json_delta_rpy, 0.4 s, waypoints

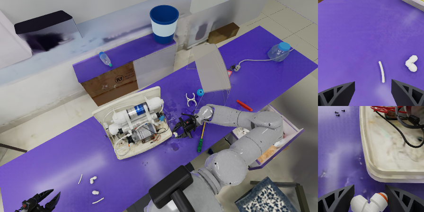R 275 -228 35, 12 81 -57, 99 -15 0, 36. L 341 476 142, 43 -55 -72, -78 -63 2, 49. Camera 82 29 1018, 39 -25 -89, -55 -84 0

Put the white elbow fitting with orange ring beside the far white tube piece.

{"right": {"position": {"x": -49.7, "y": 30.4, "z": 20.9}, "rotation": {"roll": 0.0, "pitch": -0.1, "yaw": 0.2}, "grip": 0.34}}
